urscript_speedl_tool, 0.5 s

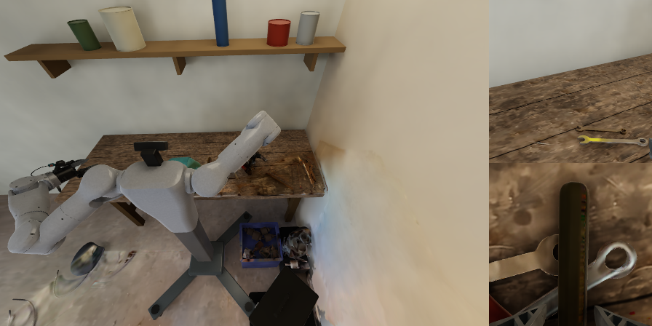R 23 915 792, 2 100 7, 97 0 -24, 24. L -845 726 637, 46 26 85, 88 -3 -47, 83. Camera 942, -1 76 65, 100 2 0

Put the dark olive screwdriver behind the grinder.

speedl(in_tool([0.002, 0.001, 0.000, 0.00, 0.00, 0.00]), a=5) # right
rq_move(255) # right
speedl(in_tool([0.000, 0.000, 0.000, 0.00, 0.00, 0.00]), a=5) # left
rq_move(0) # left
